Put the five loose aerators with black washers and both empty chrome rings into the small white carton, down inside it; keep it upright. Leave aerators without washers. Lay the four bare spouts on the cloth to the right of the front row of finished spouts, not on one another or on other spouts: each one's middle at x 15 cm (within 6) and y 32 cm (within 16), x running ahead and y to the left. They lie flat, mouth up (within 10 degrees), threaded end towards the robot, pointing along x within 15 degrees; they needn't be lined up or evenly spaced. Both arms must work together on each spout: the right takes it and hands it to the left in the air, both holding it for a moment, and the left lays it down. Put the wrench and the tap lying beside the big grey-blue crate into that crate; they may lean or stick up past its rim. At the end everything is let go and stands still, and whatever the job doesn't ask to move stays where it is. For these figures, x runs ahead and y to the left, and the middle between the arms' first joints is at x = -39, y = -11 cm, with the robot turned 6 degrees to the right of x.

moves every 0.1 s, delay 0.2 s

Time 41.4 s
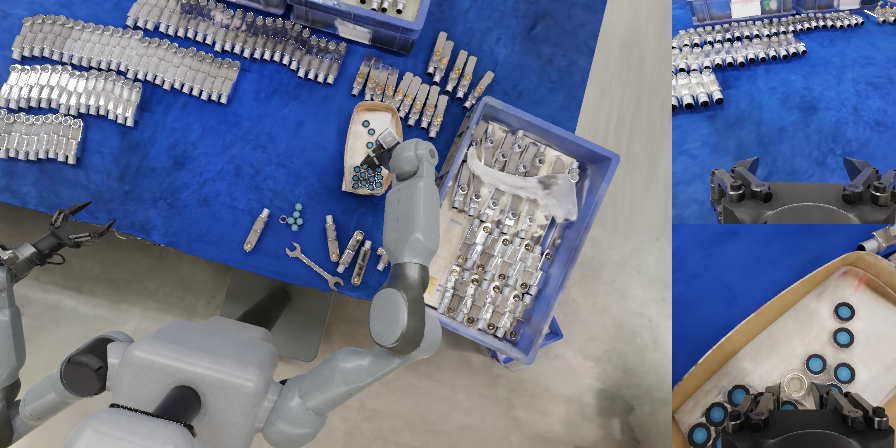C588 R526753314478594527575499566033e531645210 L336734272551557564580496440089e300702138

R500498501
R500498501
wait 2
R499491500
R498483499
R486470489500496500507
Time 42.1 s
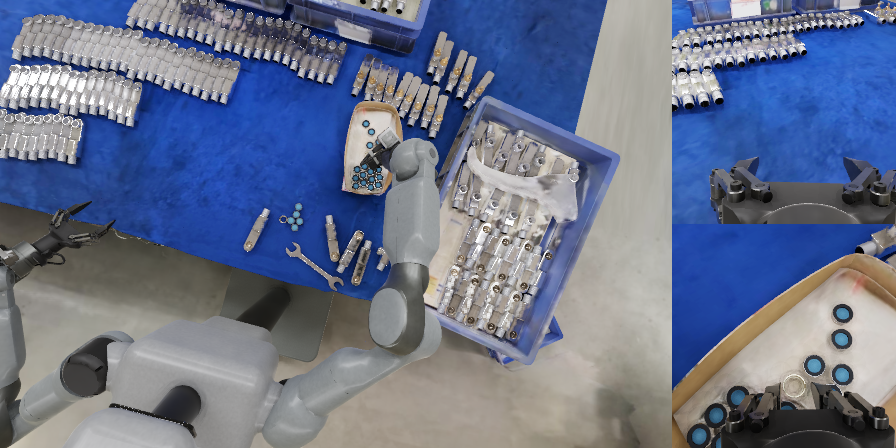C588 R526752315478594528575498566033e531644209 L336734272551557564580496440089e300702138

R476462479499492500507
R465465470500489501509
R460474464500488501506
R455485459499487501500e496473474
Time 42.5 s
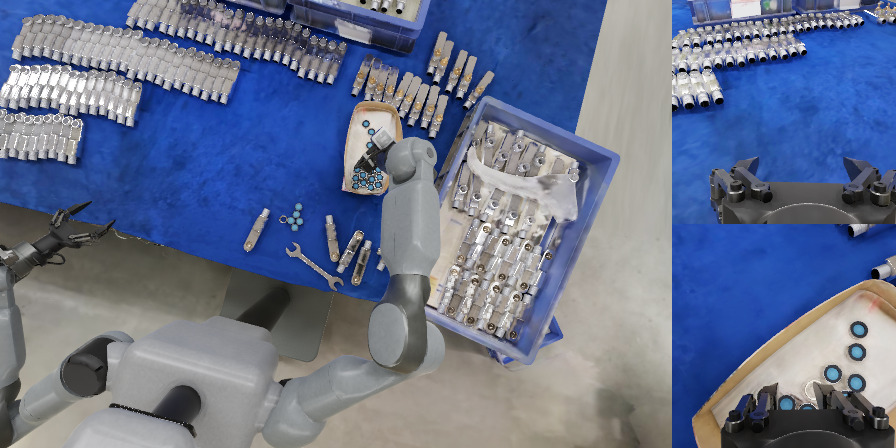C588 R517739308475594525568499573041e530636203 L336734272551557564580496440089e300702138

R454490459499486501500e495475477
R453497458499487500500
R453501458500487500500
R452506457500487501500
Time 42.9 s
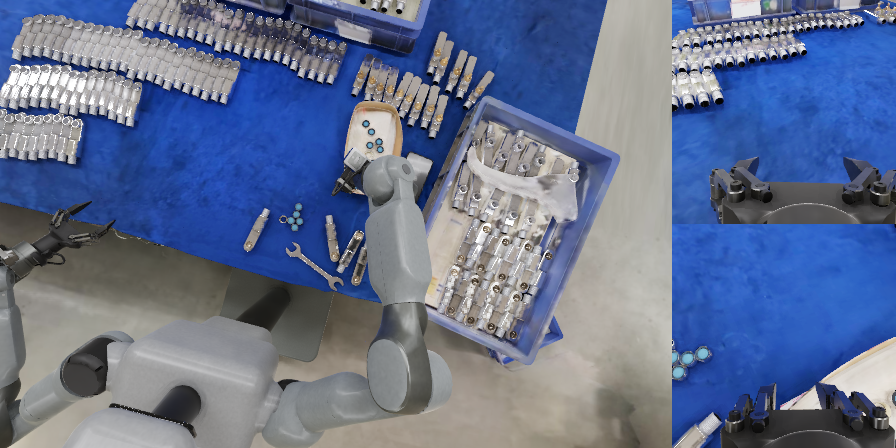C588 R499735291470593519554500584044e529627194 L336734272551557564580496440089e300702138

R452509459500488501500
R452513459500488500500
R452515460500488500500
R458518465500489500500
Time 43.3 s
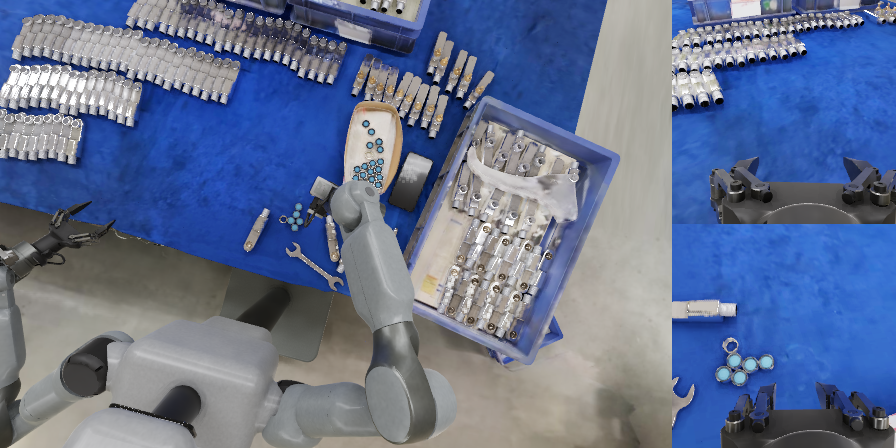C588 R479739276467593514538500592044e529623189 L336734272551557564580496440089e300702138

R463520470500491500500
R475518480499494500500
R484515487498497500500
R493508495
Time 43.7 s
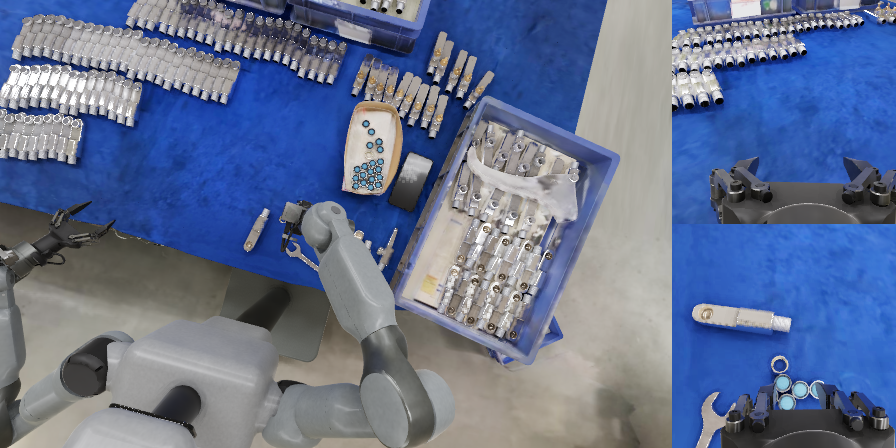C588 R465745264465593510527499596044e528623189 L336734272551557564580496440089e300702138

R496504496
R499502498
R499502498
R499501498
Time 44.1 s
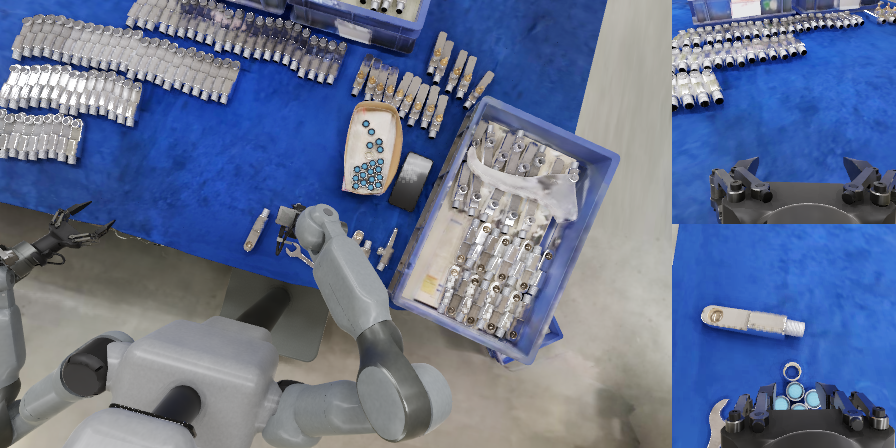C588 R464747263465593510526500597044e527623192 L336734272551557564580496440089e300702138

R499501498
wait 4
R496511501
R492521503
R489529501
R488531502
R491524501
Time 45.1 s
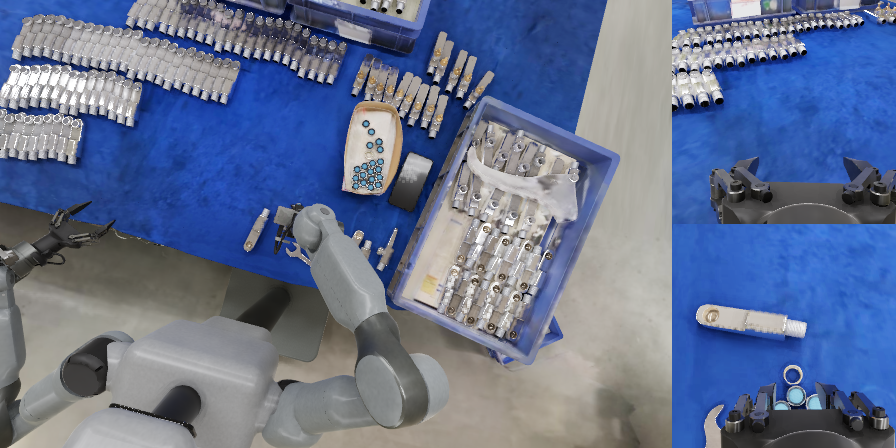C588 R460756265466593510526499596044e527626197 L336734272551557564580496440089e300702138

R494515501
R497506502501500500460
R499502502501500500460
R499500501500500500468
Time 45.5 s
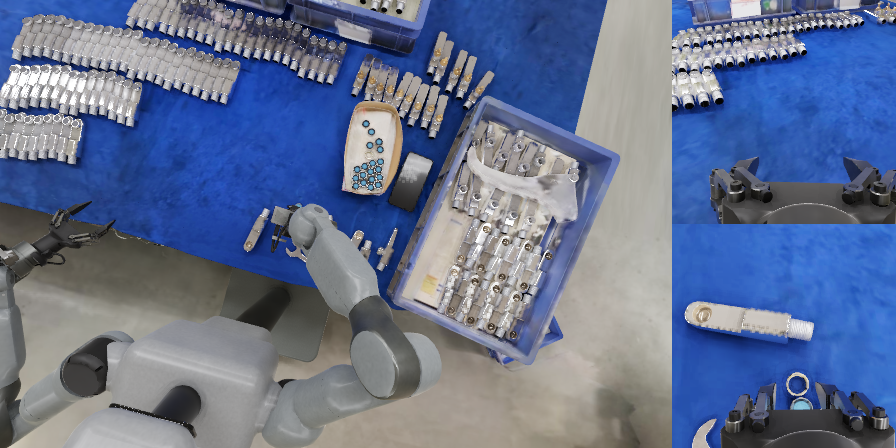C588 R459761265466593510526500596032e526629202 L336734272551557564580496440089e300702138

R499500501500500500478
R500500501500500500478
R501500501500500500478
hold
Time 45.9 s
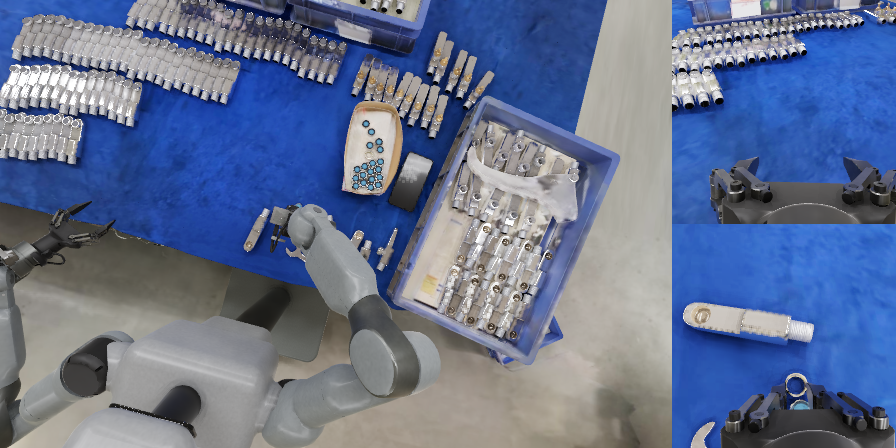C588 R458761265466593510526500596023e525629201 L336734272551557564580496440089e300702138

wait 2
R502492501
R504483502
R517468515
R529458525
R540460537502502500490
R545465541501503501490
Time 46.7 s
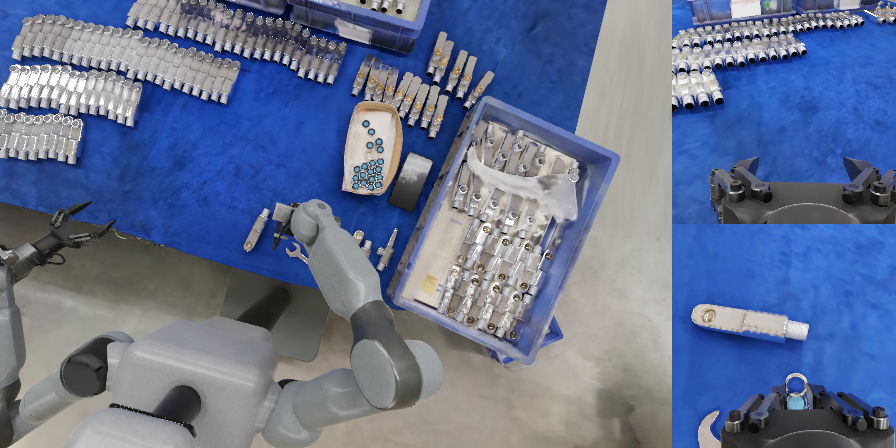C588 R466749270465594508525502597023e526627198 L336734272551557564580496440089e300702138

R549472543501503500490e508509502
R550477545501503499490e507513508
R547483544501503500490
R548486546501503500490
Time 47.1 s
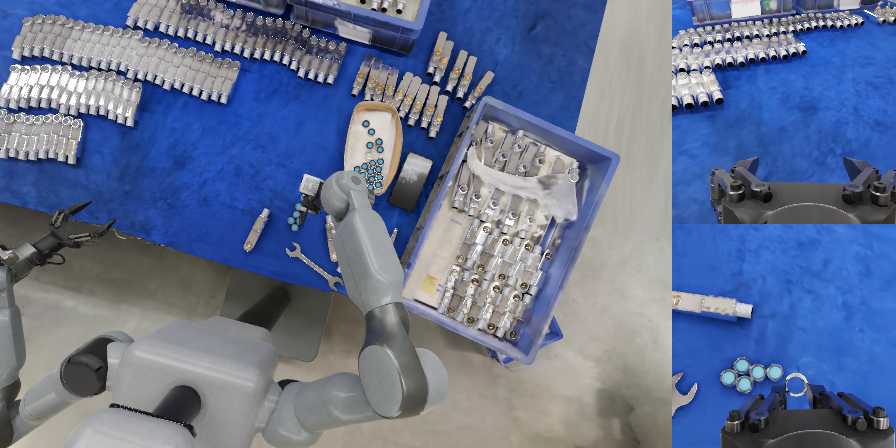C588 R483739283466594508527502596023e527628198 L336734272551557564580496440089e300702138

R549492546501504499490
R549497548501504498490
R546508547501504498490
R545516548501504497490
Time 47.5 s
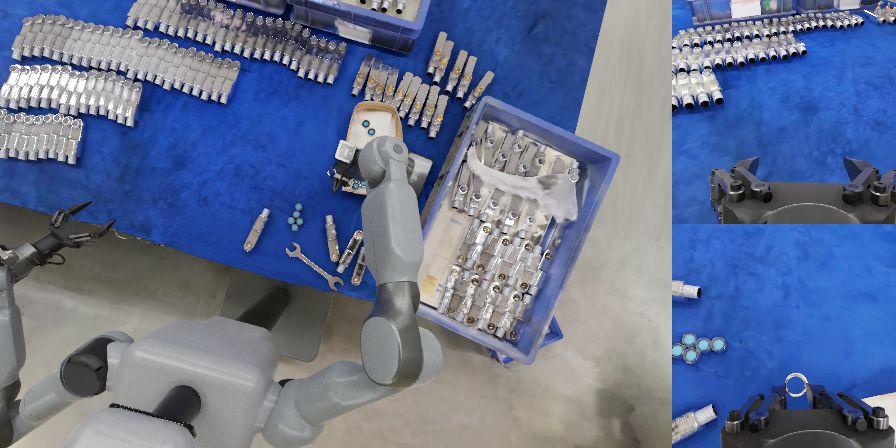C588 R504735304467594511532500595023e526637209 L336734272551557564580496440089e300702138

R535531537501503498490
R525541529501503498490e497543527
R512537514
R502526506
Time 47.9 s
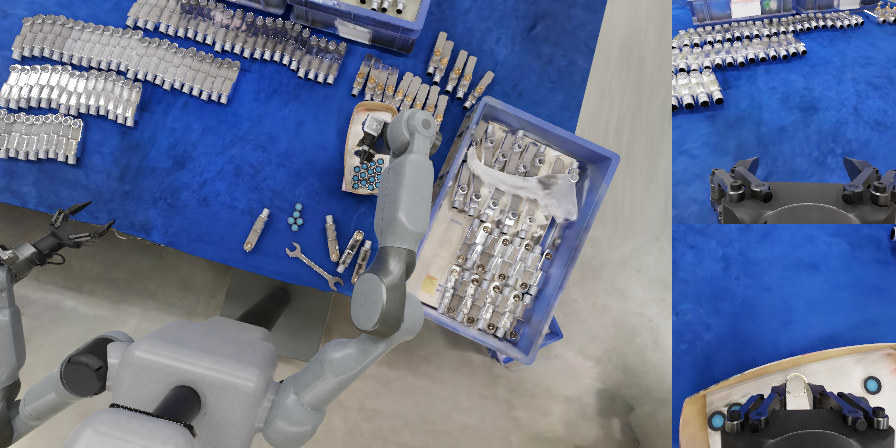C588 R517745317470594514536497593023e524648219 L336734272551557564580496440089e300702138

R500514503
R500507502
R499503501501500500514
R499501501501500500512
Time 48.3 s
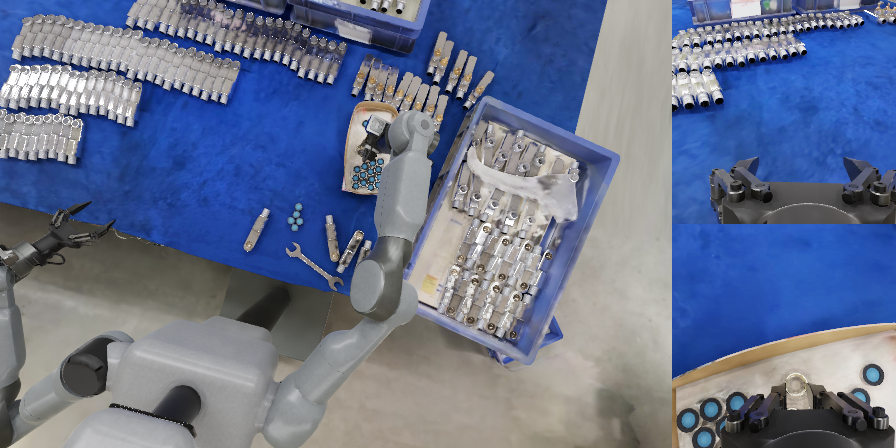C588 R518752318470594514536498593023e524655222 L336734272551557564580496440089e300702138

R499500500500500501510
R500498501
hold
hold
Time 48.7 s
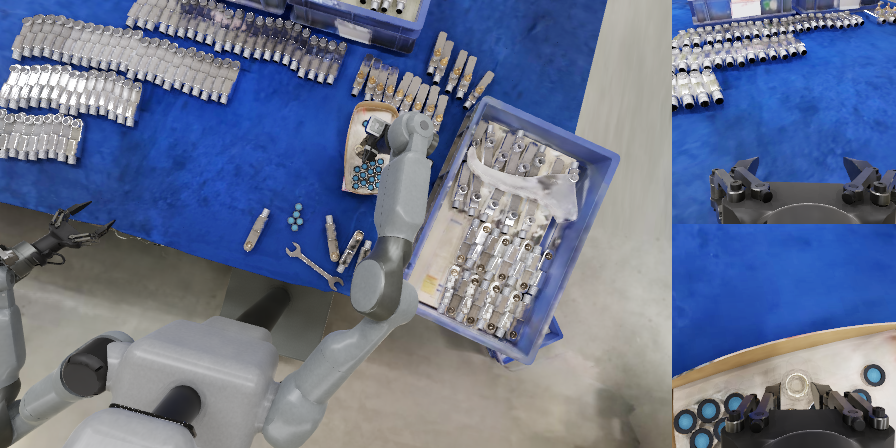C588 R518753319470594514536498593033e524655222 L336734272551557564580496440089e300702138

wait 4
R501491498500498499500
R502482496500497498500
R509471483500489493500
R515465468499481488500
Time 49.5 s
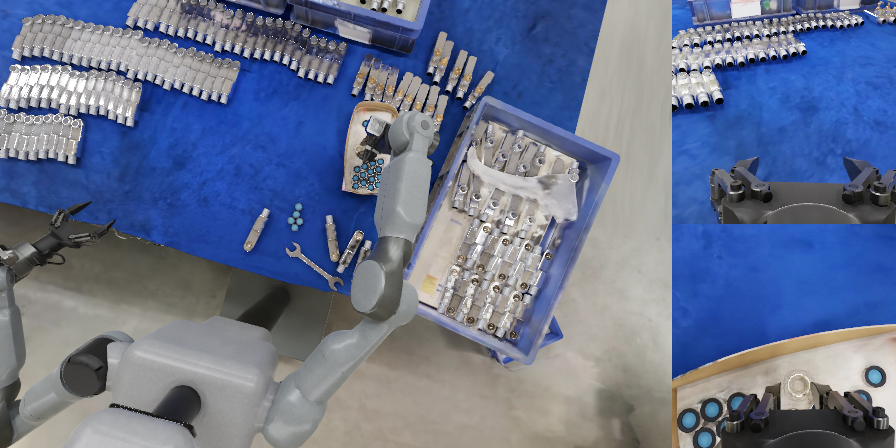C588 R518750318470595513534498594033e524652220 L336734272551557564580496440089e300702138

R519468461500478486500
R519475458501476485500
R518484454501475486500
R516486453502474487500
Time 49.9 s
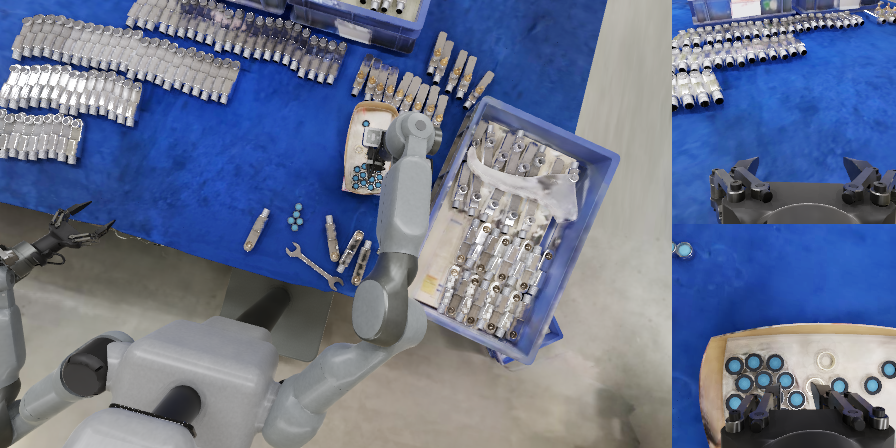C588 R526739303486599505502495600033e525639211 L336734272551557564580496440089e300702138

R515490452502475488500
R514492452503475489500
R512496451503474490500
R511499450502474490500
